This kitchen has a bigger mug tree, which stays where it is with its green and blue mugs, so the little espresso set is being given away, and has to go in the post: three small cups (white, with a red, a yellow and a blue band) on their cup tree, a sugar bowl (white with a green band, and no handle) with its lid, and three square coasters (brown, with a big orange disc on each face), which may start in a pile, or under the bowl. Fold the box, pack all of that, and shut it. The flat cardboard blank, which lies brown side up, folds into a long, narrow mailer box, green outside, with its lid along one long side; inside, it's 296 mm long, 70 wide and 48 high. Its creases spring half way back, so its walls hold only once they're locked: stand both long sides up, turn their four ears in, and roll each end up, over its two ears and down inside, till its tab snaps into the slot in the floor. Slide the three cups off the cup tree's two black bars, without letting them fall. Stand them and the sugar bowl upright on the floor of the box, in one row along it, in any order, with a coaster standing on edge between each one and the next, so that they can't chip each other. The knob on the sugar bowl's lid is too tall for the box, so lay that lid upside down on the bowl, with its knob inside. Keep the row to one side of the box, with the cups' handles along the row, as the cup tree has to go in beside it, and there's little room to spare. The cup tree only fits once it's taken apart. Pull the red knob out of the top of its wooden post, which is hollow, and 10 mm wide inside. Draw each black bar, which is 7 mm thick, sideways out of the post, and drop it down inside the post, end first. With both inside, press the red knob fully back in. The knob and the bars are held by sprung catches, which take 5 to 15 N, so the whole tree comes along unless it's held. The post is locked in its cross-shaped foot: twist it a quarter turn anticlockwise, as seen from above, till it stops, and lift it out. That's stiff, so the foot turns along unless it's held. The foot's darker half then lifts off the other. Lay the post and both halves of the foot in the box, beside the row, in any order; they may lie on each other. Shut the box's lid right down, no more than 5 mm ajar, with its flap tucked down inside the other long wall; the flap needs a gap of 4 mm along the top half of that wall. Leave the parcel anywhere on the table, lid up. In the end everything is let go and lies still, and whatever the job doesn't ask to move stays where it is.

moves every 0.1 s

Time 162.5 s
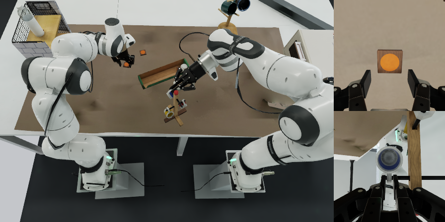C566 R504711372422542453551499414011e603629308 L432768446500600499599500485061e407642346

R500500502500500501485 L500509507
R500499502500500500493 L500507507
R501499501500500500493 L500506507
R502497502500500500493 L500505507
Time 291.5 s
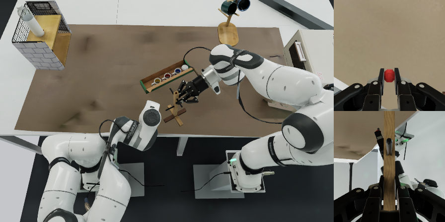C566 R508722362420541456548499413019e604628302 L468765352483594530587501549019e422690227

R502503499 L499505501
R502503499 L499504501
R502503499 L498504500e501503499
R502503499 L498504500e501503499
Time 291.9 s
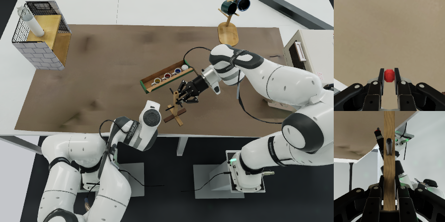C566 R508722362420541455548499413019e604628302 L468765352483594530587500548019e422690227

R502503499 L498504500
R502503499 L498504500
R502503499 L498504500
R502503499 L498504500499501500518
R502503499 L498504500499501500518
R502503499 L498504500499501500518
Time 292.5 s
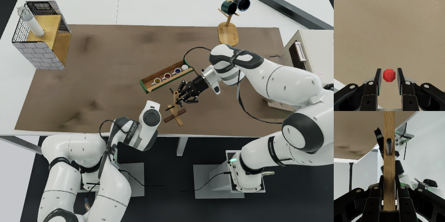C566 R508722362420541455548499413019e604628302 L468765352483594530587500549033e422690227

R502503499 L497503500499501500508
R502503499 L497501500
R502503499 L498499500
R502503499 L498499500
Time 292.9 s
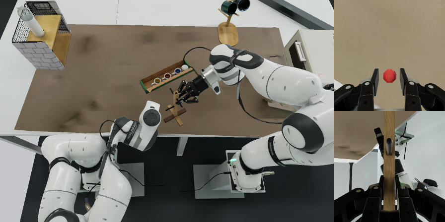C566 R508722362420541455548499413019e604628302 L468766352483594530587500549037e422690227

R502503499 L498499500
R502503499 L498499500
R502503499 L498499500
R502503499 L499498500
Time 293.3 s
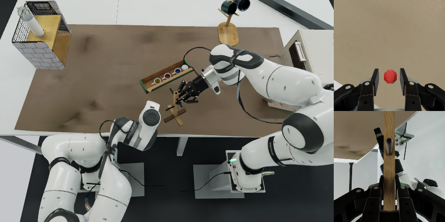C566 R508722362420541455548499413019e604628302 L467766352483594530588501548037e422690227

R502503499
R502503499
R502503499
R502503499
R502503499
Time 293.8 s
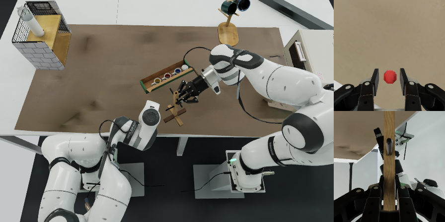C566 R508722362420541455548499413019e604628302 L468766352484594529588500548037e422690227

R502503500
R502503500
R502503500
R502503500
R502503500
R502503500 L499494499
R502503500 L499489499
R502503500 L499483499500501501500
R502503499 L498480498500502503500
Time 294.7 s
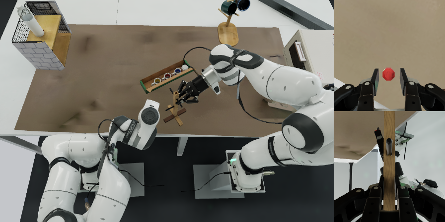C566 R508722362420541455548499413019e604628302 L468763352485595529588499547037e421689227

R502503500 L501478495499509506500
R502503500 L505477492499516508500
R502503500 L510476488498521509500
R502503500 L513476486497524510500
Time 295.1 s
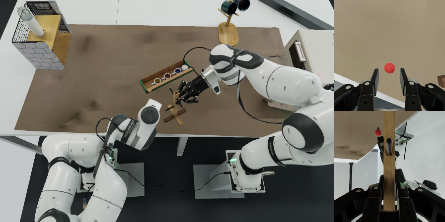C566 R508722362420541455548499413019e604628302 L469758350485595529593504535037e419688227

R502503500 L514476486497525510500
R502503500 L515476486496525510500
R502503500 L515477486496525510500
R502503500 L515477485495524511500
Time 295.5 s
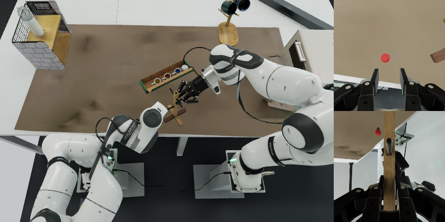C566 R508722362420541455548499413019e604628302 L473751345486594530599513506037e414685227

R502503500 L516477485495525511500
R502503500 L516477485495525511500
R502503500 L517478486495525510500
R502503500 L517478487495525510500
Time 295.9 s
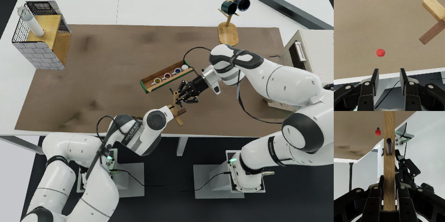C566 R508722362420541455548499413019e604628302 L477745341485594530595521479037e410681228

R502503500 L517478488495525510500
R502503500 L518477489495525510500
R502503500 L519476490495525510500
R502503500 L519476491495525510500
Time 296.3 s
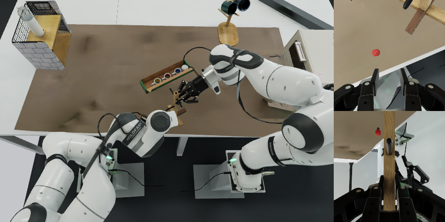C566 R508722362420541455548499413019e604628302 L481739338486594530584527453037e408676230

R502503500 L520476492495525510500e500463520
R502503500 L520476493495525510500e500462522
R502503500 L521476493494525510500
R502503500 L522476494494525510500
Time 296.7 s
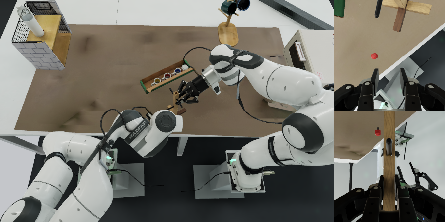C566 R508722362420541455548499413019e604628302 L485734336485594530569531434037e407669233

R502503500 L523476496494525510500
R502503500 L523476497495525510500
R502503500 L524475498495525510500
R502503500 L524475499495525509500
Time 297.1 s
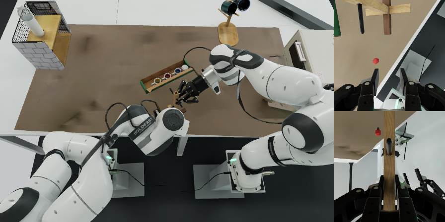C566 R508722362420541455548499413019e604628302 L491728335485595529543533416037e407661239

R502503500 L525474500495525509500
R502503500 L525474501495525509500
R502503500 L525474501495525509500
R502503500 L525474502495525509500
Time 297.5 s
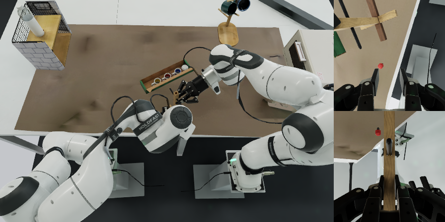C566 R508722362420541455548499413019e604628302 L496722334485595529516531406037e408655245

R502503500 L526473503495525509500
R502503500 L526473503495525509500
R502503500 L526473504495525509500
R502503500 L526473505495525508500e508470540
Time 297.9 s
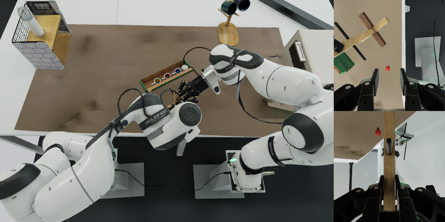C566 R508722362420541455548499413019e604628302 L502716334485595528488527404037e410648252

R502503500 L525474508495525508500e508472541
R502503500 L524475510495525508500
R502503500 L522477512495525508500
R502503500 L521478515495525508500
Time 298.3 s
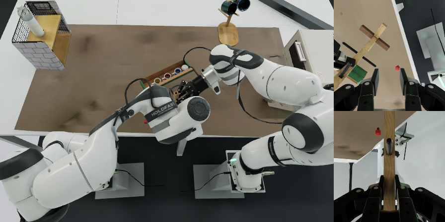C566 R508722362420541455548499413019e604628302 L507711336484595528461520410037e411642260

R502503500 L519479518495526508500
R502503500 L518480521495526507500
R502503500 L516482525495525507500
R502503500 L515483528496525507500
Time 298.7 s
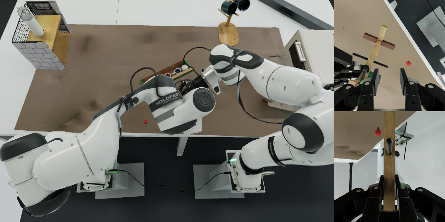C566 R508722362420541455548499413019e604628302 L510708340484595527439513422037e412638268

R502503500 L514484530496525507500
R502503500 L514484530496525507500
R502503500 L514487530496523506500
R502503500 L513489530496521505500
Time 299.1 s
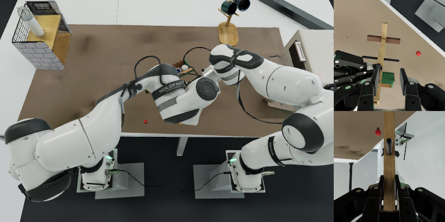C566 R508722362420541455548499413019e604628302 L512706348484595527418502442037e414635278

R502503500 L509498527498515503500
R502503500 L506505525499509501500
R502503500 L506505520501504500500e502496518
R502503500 L507502515503502499500
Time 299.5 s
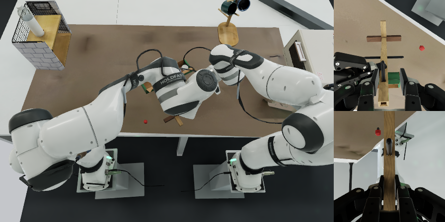C566 R508722362420541455548499413019e604628302 L512708352483596524413497450037e415633283

R502503500 L507499512503501498500
R502503500 L508497510504501498500
R502503500 L507496509504501498500
R502503500 L506500511504501498500
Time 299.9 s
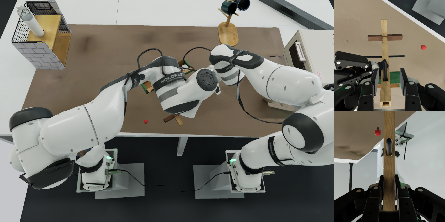C566 R508722362420541455548499413019e604628302 L512708353483595525413497451037e415633284

R502503500 L504505511503501498500
R502503500 L501510509
R502503500 L499511509
R502503500 L499510508
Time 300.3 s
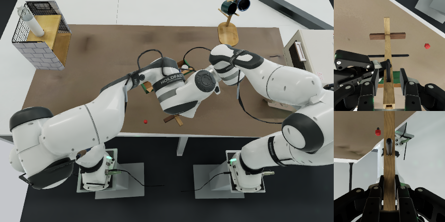C566 R508722362420541455548499413019e604628302 L512711355484595527413499452037e415633285

R502503500 L499508508
R502503500 L500508507
R502503500 L500508507
R502503500 L500506506
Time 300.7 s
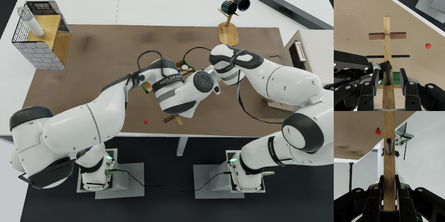C566 R508722362420541455548499413019e604628302 L512713356484595527413499451037e415633285

R502503500 L501503506
R502503500 L501501505
R502503500 L502499504
R502503500 L502499504
R502503500 L502499504
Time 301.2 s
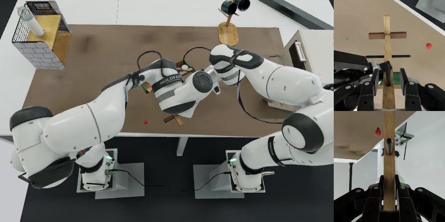C566 R508722362420541455548499413019e604628302 L511714357485595527413500452037e415633285

R502503500 L502500503
R502503500 L501500502
R502503500
R502503500
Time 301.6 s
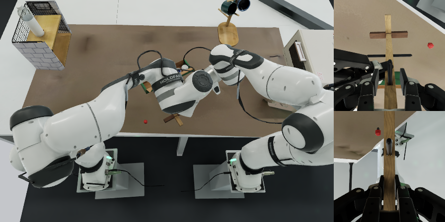C566 R508722362420541455548499413019e604628302 L512714358485595527412500452037e415633285

R502503500
R502503500
R502503500
R502503500
R502503500
R502503500
R502503500 L500500500500499500464
R502503500 L500499500500499500464
R501503502 L504499493500499500467
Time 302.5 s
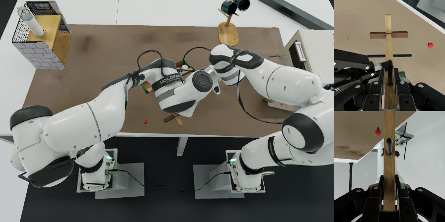C566 R508722362420541456548499413019e604628302 L512714358485595527412500452012e415633285

R500503504 L508500487500499500483
R498503506 L513499480500499500494
R497503508 L516499473500499500494
R497503508 L520499467499499499494
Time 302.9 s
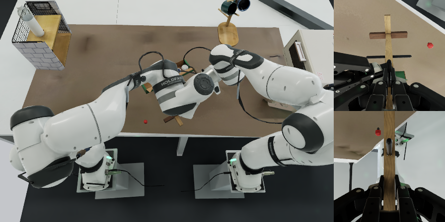C566 R508722362420541456548499413019e604628302 L512714356484594529412500452007e415633285

R497503508 L523499463
R497503508 L523499462
R497503508 L524498462498498499494
R497503508 L524498463497498499494
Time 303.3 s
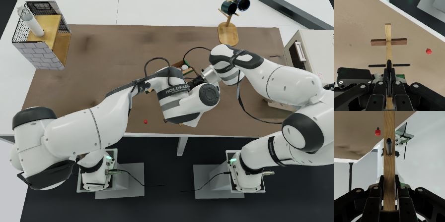C566 R508722362420541455549499413019e604628302 L516714350485594530412501453007e416633284

R497503509 L523498463497498499494
R497503509 L523498464496498499494
R497503509 L522498466496498499494
R497503509 L520497470497498500494
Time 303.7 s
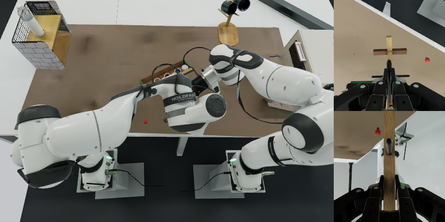C566 R508722362421541455549499413019e604628302 L522715339486595530411502454007e417633286

R497503509 L516496475497497501494
R499503507 L512496480498497501494
R500503505 L510496483498496501494
R501503502 L504492493505498503494e506499510
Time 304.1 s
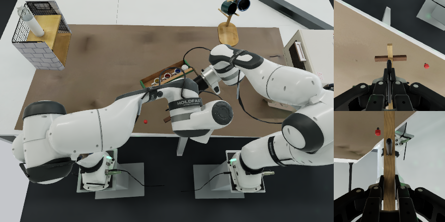C566 R508722362421541455549499413019e604628302 L526715334486595529411501454006e418633288

R502503500 L498488502512499505494
R502503500 L493483509518500506494
R502503500 L490481513522501507494
R502503500 L487479516525501508494
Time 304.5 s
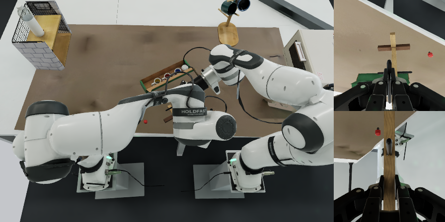C566 R508722362421541455549499413019e604628302 L525712337484588545409504458006e419633288

R502503500 L485477519527501509494
R502503500 L483477520529501509494
R502503500 L481478521530500509494
R502503500 L479480522531500509494
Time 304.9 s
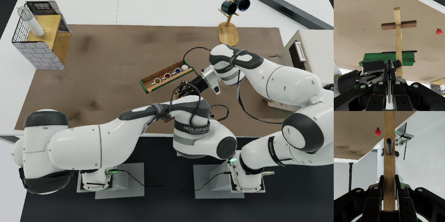C566 R508722362421541455549499413019e604628302 L524706341481576563407507465006e419634282

R502503500 L478481523532500510494
R502503500 L478481523532499510494e503520452
R502503500 L479481523532499509494e504521453
R502503500 L480481523532499509494
